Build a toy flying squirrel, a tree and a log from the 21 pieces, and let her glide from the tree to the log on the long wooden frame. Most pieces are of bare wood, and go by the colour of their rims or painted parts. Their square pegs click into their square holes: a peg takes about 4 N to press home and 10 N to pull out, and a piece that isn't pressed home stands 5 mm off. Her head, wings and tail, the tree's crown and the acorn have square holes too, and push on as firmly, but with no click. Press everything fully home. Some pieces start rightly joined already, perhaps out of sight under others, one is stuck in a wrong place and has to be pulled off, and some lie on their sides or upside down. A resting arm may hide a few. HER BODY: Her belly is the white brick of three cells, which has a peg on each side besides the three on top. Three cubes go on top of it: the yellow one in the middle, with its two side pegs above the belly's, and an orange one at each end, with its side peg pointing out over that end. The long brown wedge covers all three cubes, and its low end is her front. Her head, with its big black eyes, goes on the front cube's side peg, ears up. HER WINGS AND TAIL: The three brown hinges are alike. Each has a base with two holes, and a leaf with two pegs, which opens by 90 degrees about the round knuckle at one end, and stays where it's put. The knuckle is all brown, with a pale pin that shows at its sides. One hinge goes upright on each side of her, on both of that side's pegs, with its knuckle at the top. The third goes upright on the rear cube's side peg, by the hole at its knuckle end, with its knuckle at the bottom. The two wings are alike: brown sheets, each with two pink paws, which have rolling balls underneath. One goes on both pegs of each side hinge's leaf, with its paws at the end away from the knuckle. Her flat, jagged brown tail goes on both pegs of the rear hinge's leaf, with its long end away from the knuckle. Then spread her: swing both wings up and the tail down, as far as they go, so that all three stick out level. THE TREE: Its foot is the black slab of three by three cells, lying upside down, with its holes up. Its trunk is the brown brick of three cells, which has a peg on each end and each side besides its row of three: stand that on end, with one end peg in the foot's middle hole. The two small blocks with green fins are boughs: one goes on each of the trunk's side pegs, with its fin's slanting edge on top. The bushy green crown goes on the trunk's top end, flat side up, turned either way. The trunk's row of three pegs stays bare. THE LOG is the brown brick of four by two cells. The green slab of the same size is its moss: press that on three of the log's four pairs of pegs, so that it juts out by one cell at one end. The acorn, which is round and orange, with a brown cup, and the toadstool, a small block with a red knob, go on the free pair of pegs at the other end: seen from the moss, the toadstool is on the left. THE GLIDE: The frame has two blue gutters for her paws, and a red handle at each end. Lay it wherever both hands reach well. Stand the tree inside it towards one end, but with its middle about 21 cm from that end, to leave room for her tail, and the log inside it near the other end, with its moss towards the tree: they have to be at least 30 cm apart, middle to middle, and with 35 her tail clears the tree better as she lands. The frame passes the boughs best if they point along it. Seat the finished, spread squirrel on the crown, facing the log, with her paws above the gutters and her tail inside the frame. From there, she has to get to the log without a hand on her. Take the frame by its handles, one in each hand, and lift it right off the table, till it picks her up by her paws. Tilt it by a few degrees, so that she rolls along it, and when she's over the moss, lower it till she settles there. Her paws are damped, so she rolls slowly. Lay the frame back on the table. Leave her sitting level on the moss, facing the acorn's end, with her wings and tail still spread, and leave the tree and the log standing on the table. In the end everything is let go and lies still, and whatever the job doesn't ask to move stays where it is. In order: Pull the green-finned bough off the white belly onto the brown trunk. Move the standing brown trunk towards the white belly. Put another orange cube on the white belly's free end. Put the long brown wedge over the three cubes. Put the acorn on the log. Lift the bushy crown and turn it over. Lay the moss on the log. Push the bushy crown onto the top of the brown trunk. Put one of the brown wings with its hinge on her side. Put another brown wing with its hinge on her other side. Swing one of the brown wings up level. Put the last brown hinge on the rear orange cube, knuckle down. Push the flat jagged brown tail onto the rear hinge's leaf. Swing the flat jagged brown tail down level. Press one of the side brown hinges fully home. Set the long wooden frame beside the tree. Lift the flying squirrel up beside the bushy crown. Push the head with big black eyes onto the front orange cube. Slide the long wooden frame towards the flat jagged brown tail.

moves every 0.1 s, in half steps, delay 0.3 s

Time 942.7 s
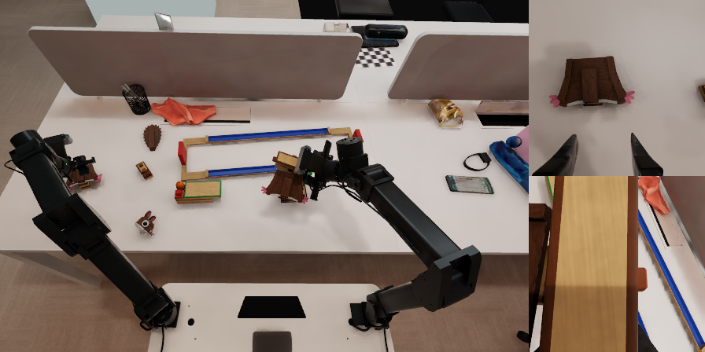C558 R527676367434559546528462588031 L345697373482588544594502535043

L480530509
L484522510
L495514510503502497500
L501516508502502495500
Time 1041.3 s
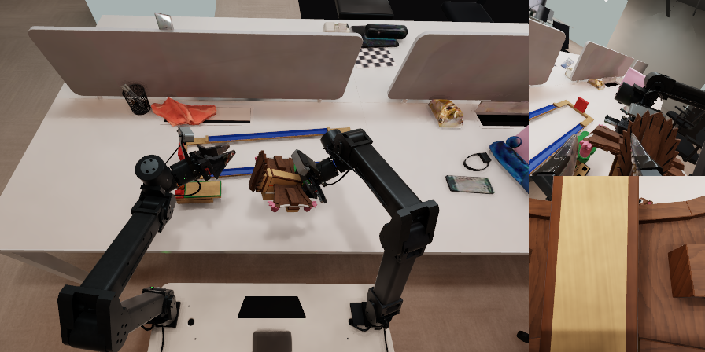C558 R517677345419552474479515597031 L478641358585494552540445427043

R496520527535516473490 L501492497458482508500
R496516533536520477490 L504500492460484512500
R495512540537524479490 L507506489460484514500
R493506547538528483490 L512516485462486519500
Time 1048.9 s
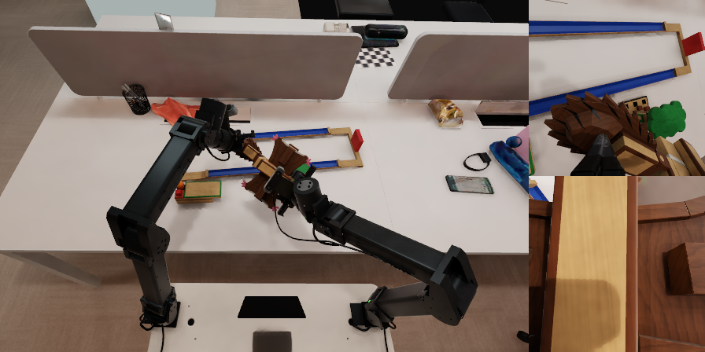C558 R517682362468545583554437555031 L484672384544577546589455489000

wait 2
R514494510497508503490 L496486489
R525488519492516507490 L490474478
R546484529487528513490 L467476490508498504500
R562488534482536515490 L446480510517494507500
R566506526480536509490 L441502533520492510500
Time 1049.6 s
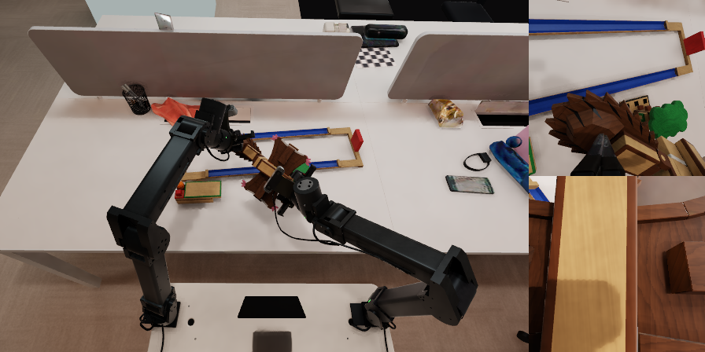C558 R518680363468545583557439555031 L483672383544578545589456490000

R560514520481532506490 L448518545520492510500
R554516515483528506490 L453524548520494510500
R539516510488520502490 L473506532517496507500
R539514510488520502490 L470506529517496507500
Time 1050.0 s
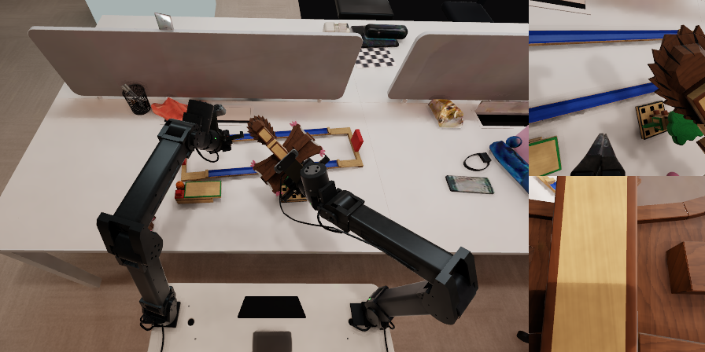C558 R525676369477548585572449548031 L473673386537577552592461491000

R544514510486524503490 L459514533518494509500
R553514513485528505490 L446522540518492511500
R542514507490522501490 L465506529515494507500
R544514504490522501490 L466506524515494507500
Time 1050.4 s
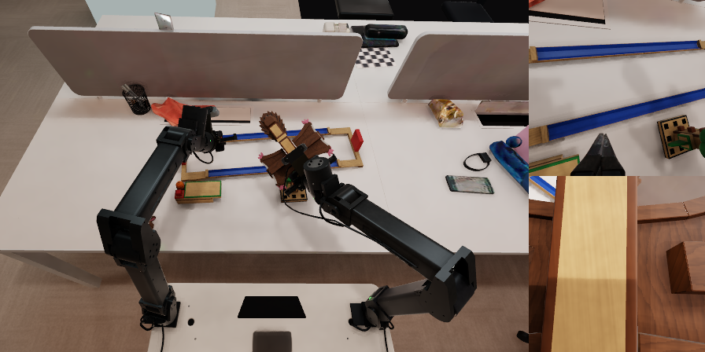C558 R531676371485553584580457542031 L465680392530574560594468492000

R546514505488524502490 L455518524516494509500
R556514510487528505490 L440524529517490513500
R544514506489522499490 L461504522516494509500
R545516502489522499490 L462502519516494509500
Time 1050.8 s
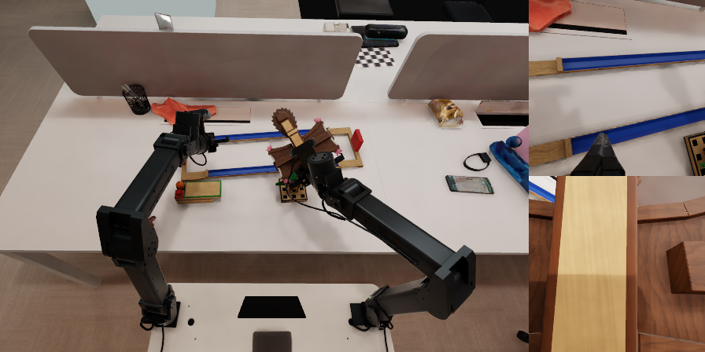C558 R537676373491556583587464533031 L456686396522572566597475495000

R547516503488524502490 L453512516517494511500
R556516504486530503490 L436520518518490515500
R545516502489522499490 L458502514514492510500
R546516497489522499490 L460498512514494510500
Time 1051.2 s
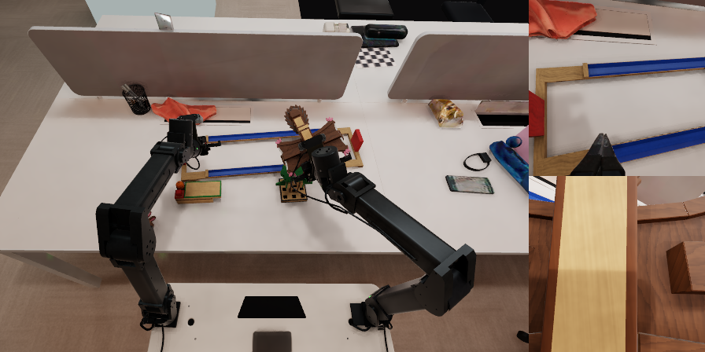C558 R543676375498559581592470524031 L446692399514569571598482498000

R551516500488526502490 L449508507515492514500
R559518501488530502490 L432518504516488516500
R546516497490522497490 L456500507514492510500
R555518494489528499490 L460496505514494510500
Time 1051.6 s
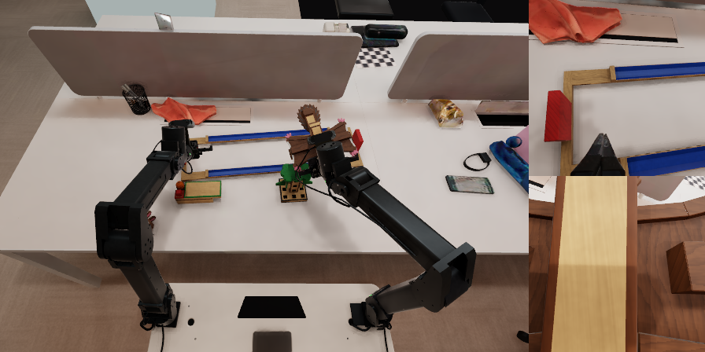C558 R548677377504561579596475515031 L438696400506566575599489502000

R566518496487536505490 L453504499515492514500
R583520497485544505490 L464500500512494511500
R587522494485546505490 L485484505510498505500
R585524488485546505490 L501478508508500499500
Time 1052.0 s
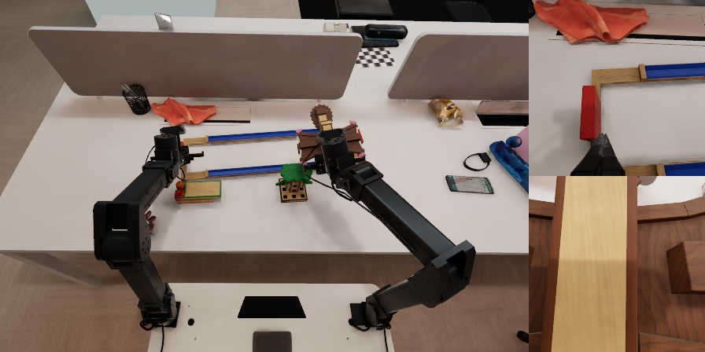C558 R556677378512565575599483499031 L427702399495562578600498508000

R584522486487548505490 L504482505
R583522482486548503490 L504484505
R584524480485548501490 L504484505
R585524477485548501490 L504486505
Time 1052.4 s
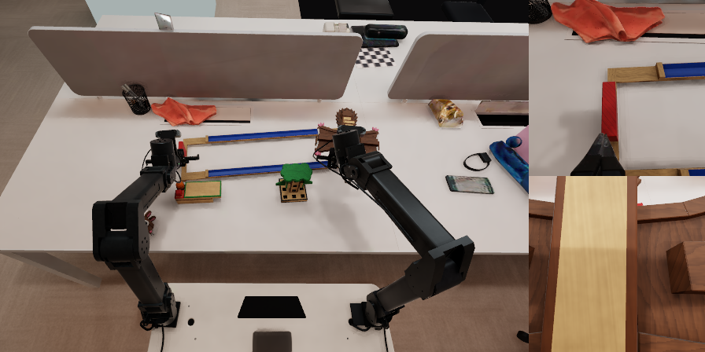C558 R568679379523571567596492474031 L424703399492560579599500510000

R586524475487548498490 L503490503
R585524471487548498490 L503494501
R582522468487548498490 L503496501
R583524465486548496490
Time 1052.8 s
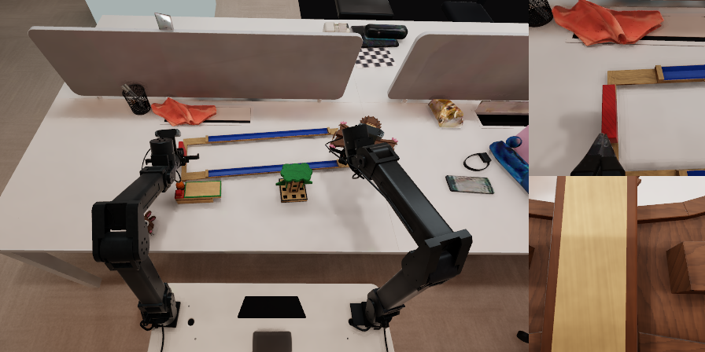C558 R579682379534576556586499450031 L424701399492559580599500510000

R584524461485548494490
R583524459485550494490
R583522457485550493490
R581522453487548492490
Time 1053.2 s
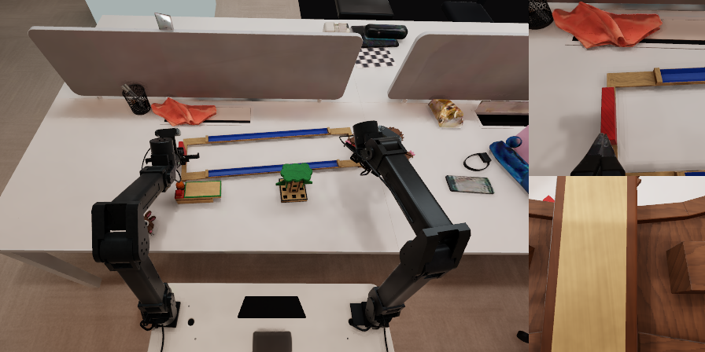C558 R589685378541579546572503431031 L424701400492558581599500510000

R580524449484548491490
R579522447484548491490
R579522446483548489490
R577522442483548489490
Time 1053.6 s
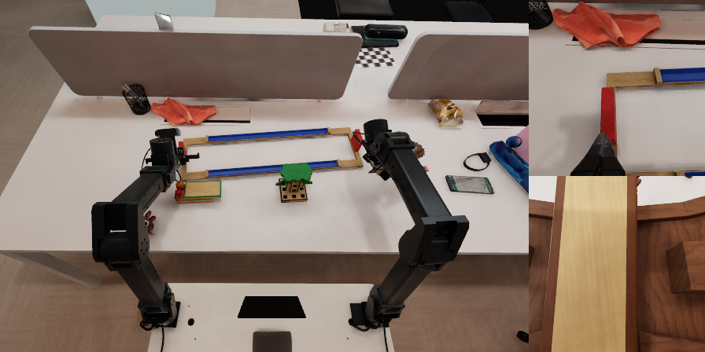C558 R601689375548582531547506412031 L424701400492558581599499510000

R577522440481548488490
R575522436481546488490
R572522433480546486490
R572520431480546486490
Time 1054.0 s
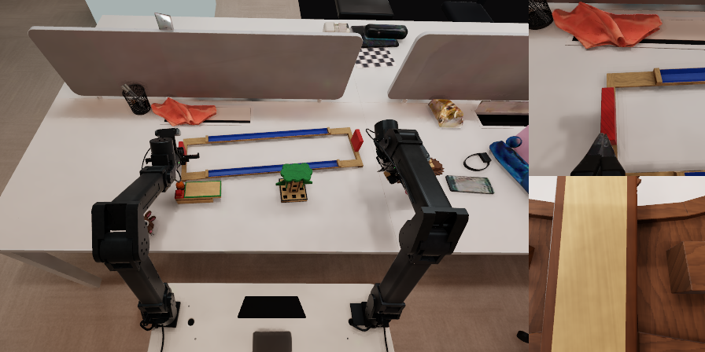C558 R612693371552584516520506402031 L424700400492558581599499510000

R571518429478546484490
R568518426478546484490
R566518422476544485490
R563520419475544483490
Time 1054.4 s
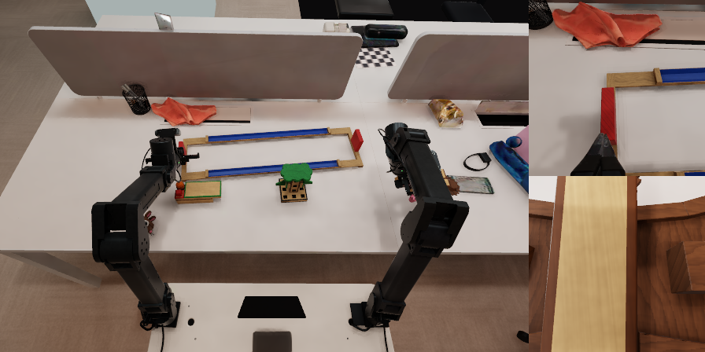C558 R621698367554584501492506401031 L424700400492558581599499510000

R561520420473544484490
R560520416473544482490
R557518415471542483490
R554520412469542483490
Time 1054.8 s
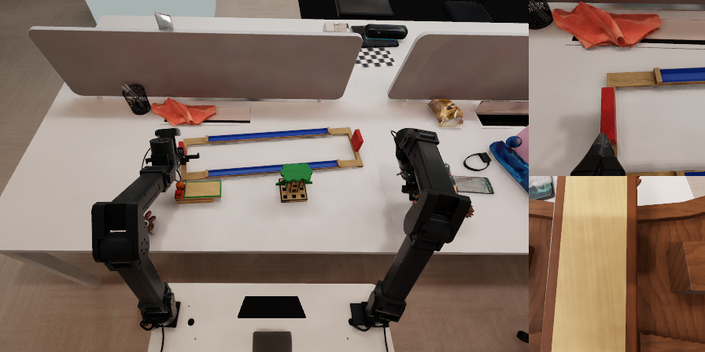C558 R631704361553584484463506407031 L424701400492559581599499510000

R550520411469540483490
R533506423470524487490
R527506430471516489490
R522510433469514490490
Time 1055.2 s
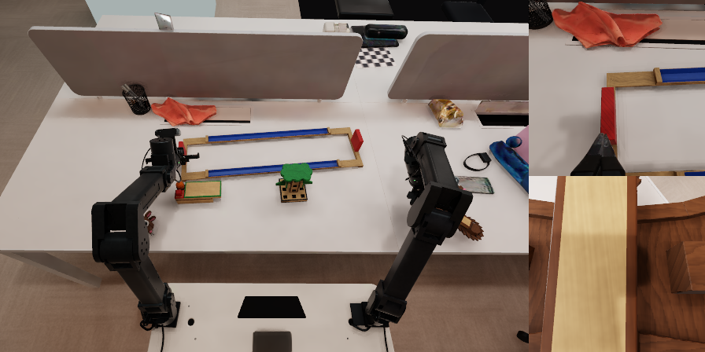C558 R639711354549581468439506421031 L424701400492559581599499510000

R522516433467514490490
R522510433467512490490
R517500439468506492490
R512496443468502494490
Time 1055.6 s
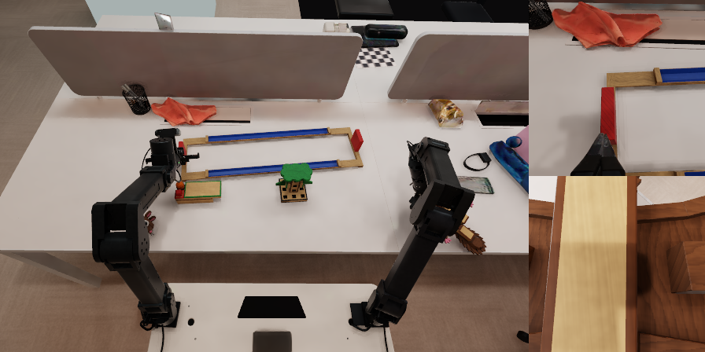C558 R642715351547580463430508429031 L424701400492559581599499510000

R509498446468500494490
R509498446469498496490
R509498446469498496490
R507496447469498496490
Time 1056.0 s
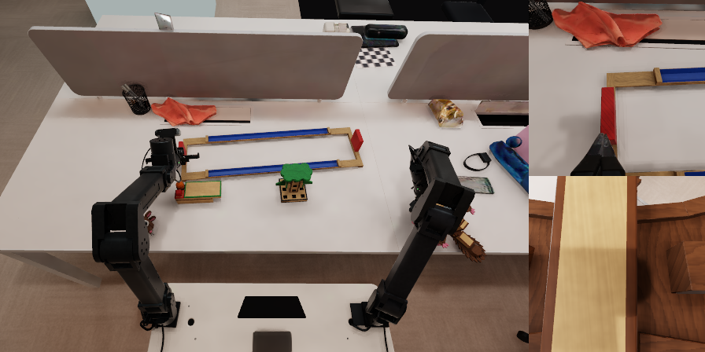C558 R644720349545579458425508434031 L424701400492559581599499510000

R507496447469498496490
R505494447470498498490
R503492448470498500490
R501492449470498500490
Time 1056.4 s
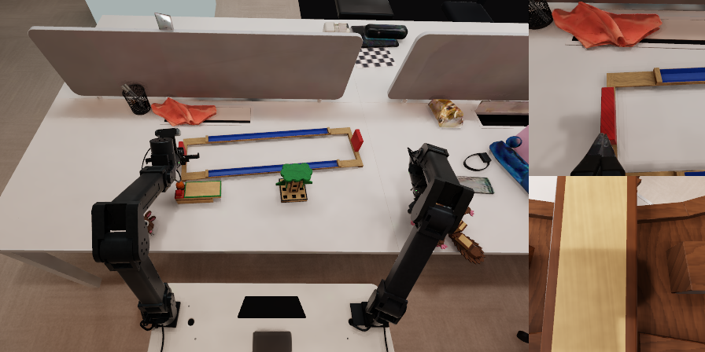C558 R645721348547578458425509434031 L424701400492559581599499510000

R501492449470496500490
R501492449470496500490
R502492451471498502490
R500490458475498502490
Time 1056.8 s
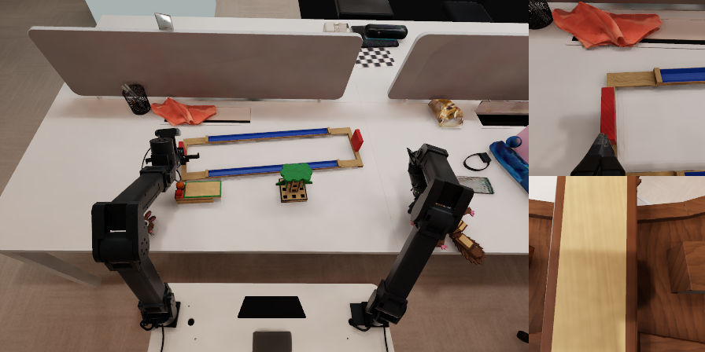C558 R645721348547577457425509434031 L424701400492559581599499510000

R497488467480498503490
R497486480485496501490
R498490488491498499490
R501494496
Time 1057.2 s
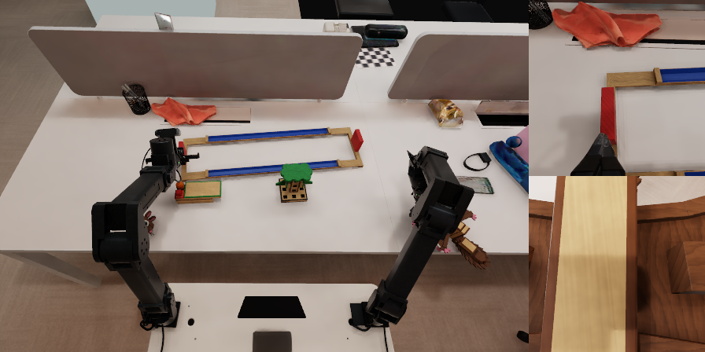C558 R646722343546574451425503434031 L424701400492559581599499510000

R499496498
hold
hold
hold
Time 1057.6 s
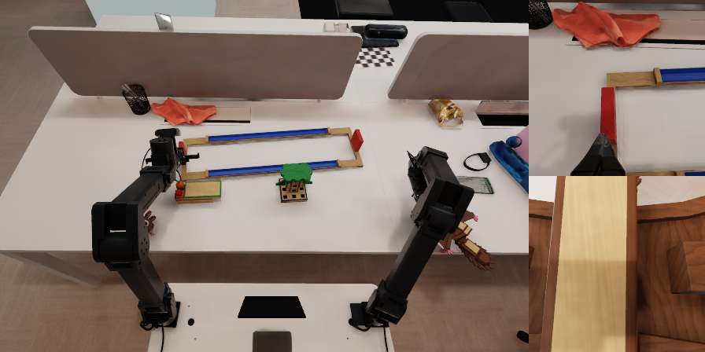C558 R646721342547572448426501433031 L424701400492559581599499510000

R502506499
R501512497
R501510497
R502512499
R503514501
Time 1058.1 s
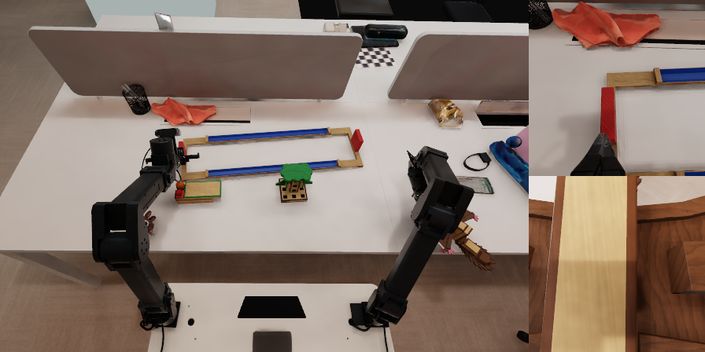C558 R646721342547571448426500433031 L424701400492559581599499510000

R502514499
R502514499
R502508499
R503506501
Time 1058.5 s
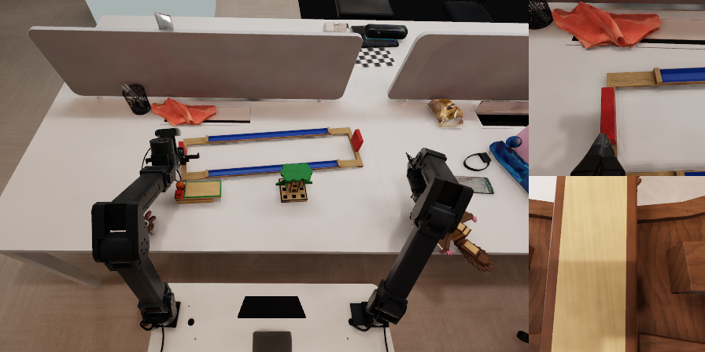C558 R646723341547571448426500433031 L424701400492559581599499510000

R501506502
R501506502
R500504500
R500504500
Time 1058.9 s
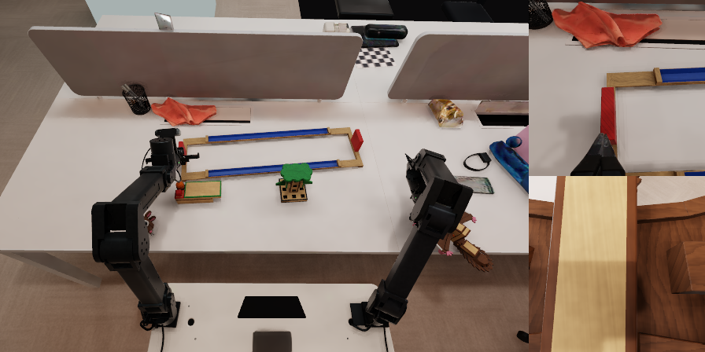C558 R646723341548571448426500433031 L424701400492559581599499510000

R499504503
R499504503
R499504503
R499504503
R499504503
R499504503
R499504503
R499502503500500500514 L499516504500500500540
R498500501500500500510 L498532507500500500540
R498500501500500500508 L499542509501500502532
R495500498 L501544508499500503512
R486486507 L500524506
R478474516 L499512503
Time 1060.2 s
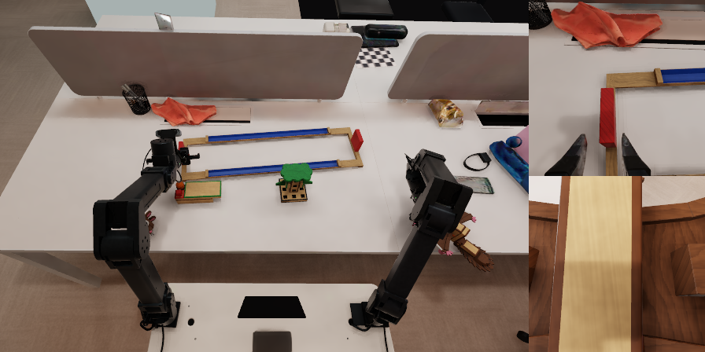C558 R646724342549571448426502433040 L424703400492558581599499510034

R467460526 L496506501
R458452531 L497508499
R454448533506498506500 L497508499
R453446531513496508500 L497508499
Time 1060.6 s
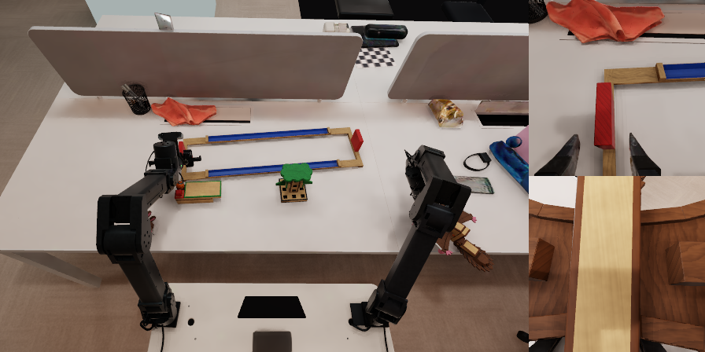C558 R644719345550570449426503432040 L425706401492558581600500510041

R467466515509498508500 L498506501
R470468517505488515500 L498504501
R468470524505476526500
R467468533504466530500
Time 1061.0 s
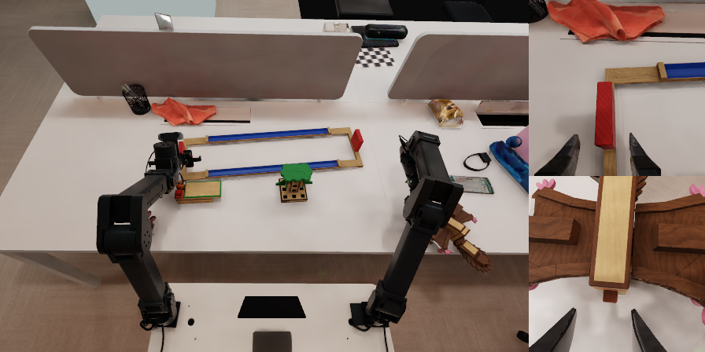C558 R638710352551573455429507430040 L425707401492558581599500510041

R468476536504462530500
R469486538505462528500
R469488540511462526500
R470486542512460523500
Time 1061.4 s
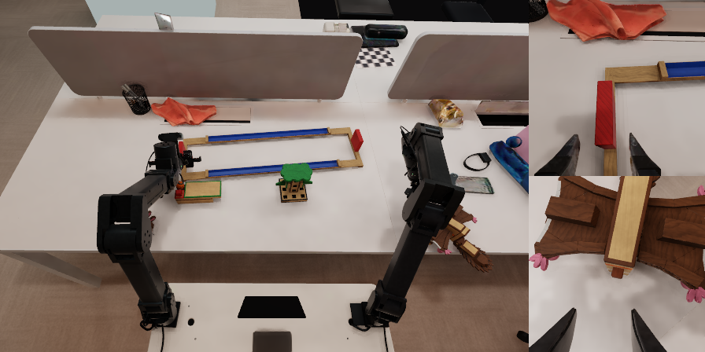C558 R634705358547581465441499419040 L424707401492558581599500510041

R471488544513458521500
R471492544513456519500
R469490546514456516500
R471488550513456514500
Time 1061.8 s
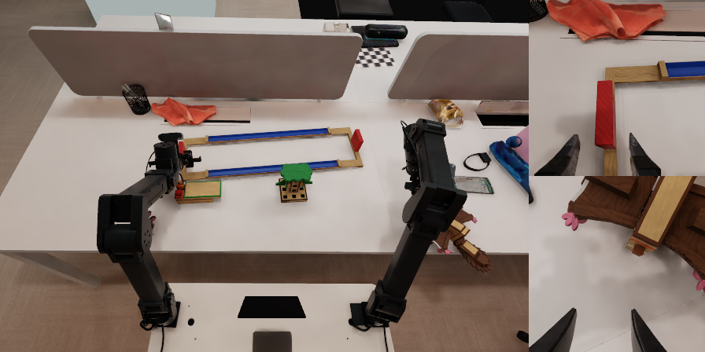C558 R631703365543588481462499407040 L424707401492558581599500510041

R469488551513456513500
R471490550515454512500
R471488550514454510500
R469486553515454507500
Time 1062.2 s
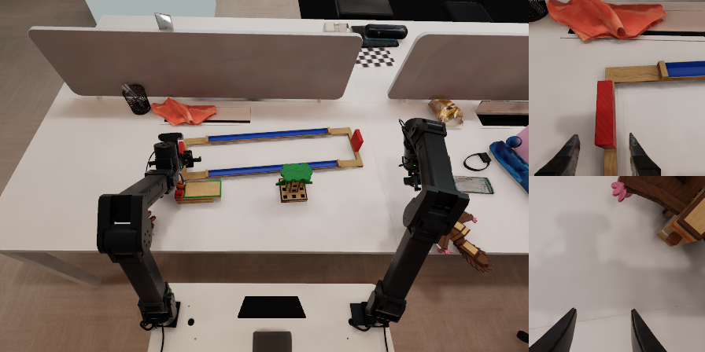C558 R627701373539592498488503401040 L424707401492558581599500510041

R467488551515454506500
R467488551516454505500
R469486551518452502500
R469484553517452500500
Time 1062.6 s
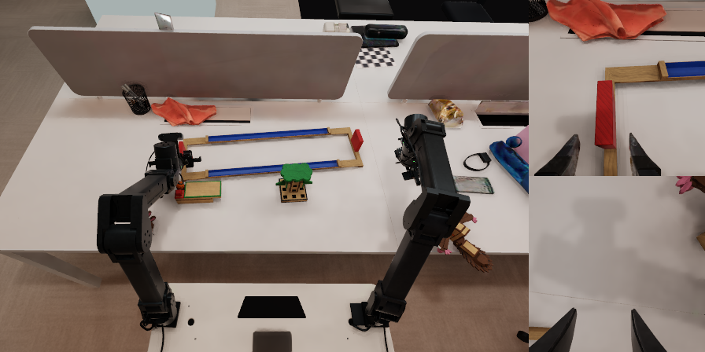C558 R623700381534593515514511402040 L424707401492558581599500510041

R468482553517452500500
R466484554518454498500
R465484552518454498500
R465484552520454495500
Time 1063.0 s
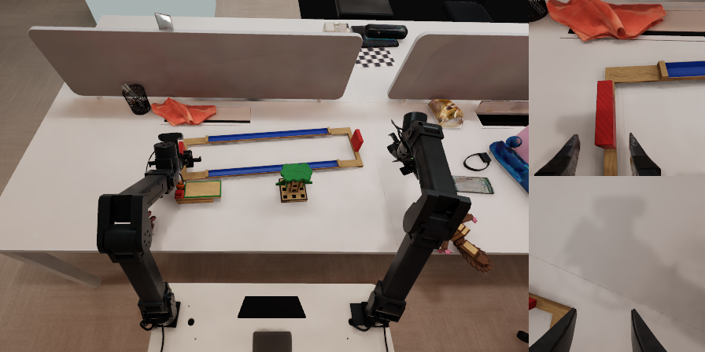C558 R620699388529591529537517409040 L424707401492558581599500510041

R466484550519454494500
R466482550520454491500
R464480550520452491500
R464480548522454490500
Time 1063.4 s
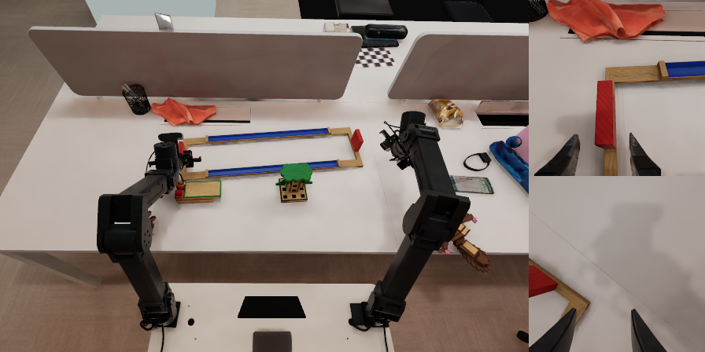C558 R615698396522587545563522425040 L424707401492558581599500510041

R461482547521454488500
R461482547521454488500
R461480547523454488500
R462484543523456486500
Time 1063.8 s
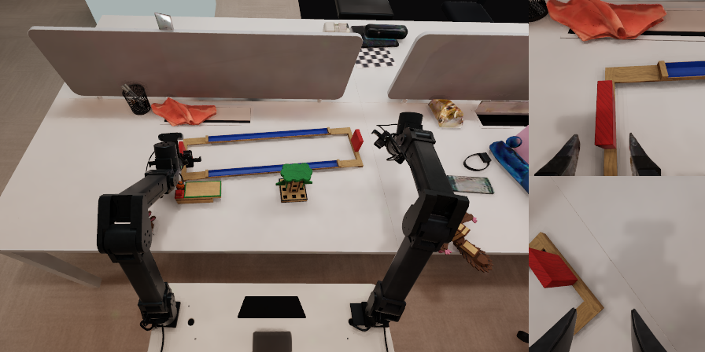C558 R611698403515581557581523446040 L424707401492558581599500510041

R461484541524456483500
R459484540524456483500
R459484540526456483500
R458490538525458481500
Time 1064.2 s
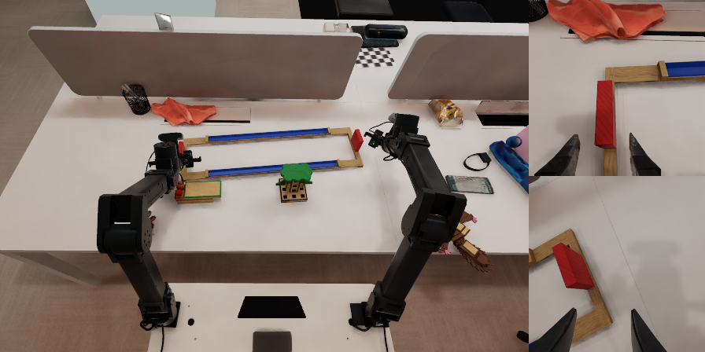C558 R607698409509574566592519467040 L424707401492558581599500510041

R459496535525458481500
R462510532520464485500
R469520526516472490500
R474520522513478494500
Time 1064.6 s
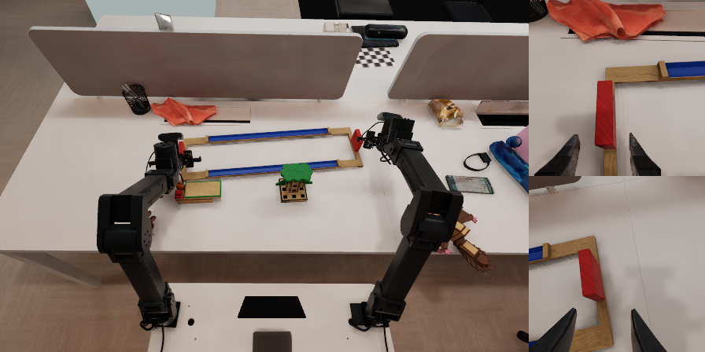C558 R601698415500564576600508494040 L424707401492558581599500510041

R475512519513482495500
R480500515509486497500
R481498513508488499500
R483502512507490502500
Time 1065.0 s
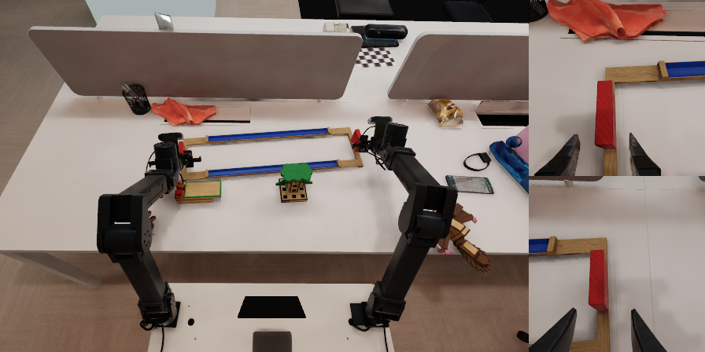C558 R599704418496561579600501505040 L424707401492558581599500510041

R483504512507492502500
R484506510505492502500
R485504512505492502500
R485502512505492502500
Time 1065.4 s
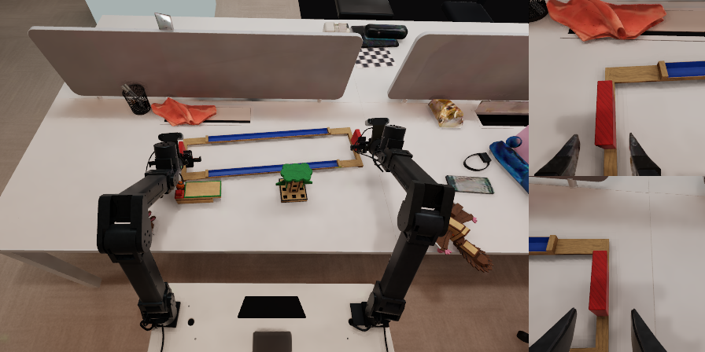C558 R598706418495560580600499507040 L424707401492558581599500510041

R484498510506492504500
R484492508506494504500
R486490507506494504500
R486490507505494502500
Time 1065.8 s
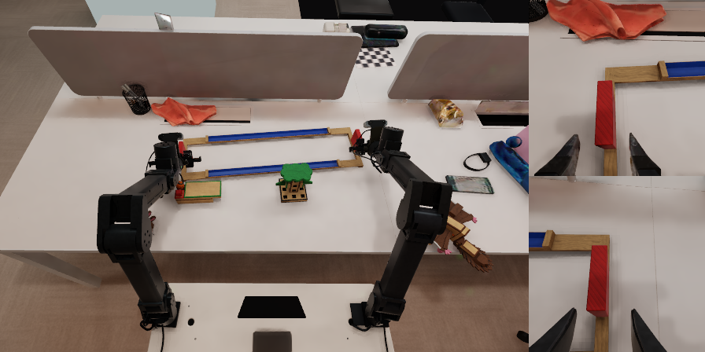C558 R598709419495560580600499507040 L424707401492558581599500510041

R486490507505494502500
R487490506505494502500
R489492504505494502500
R494496502
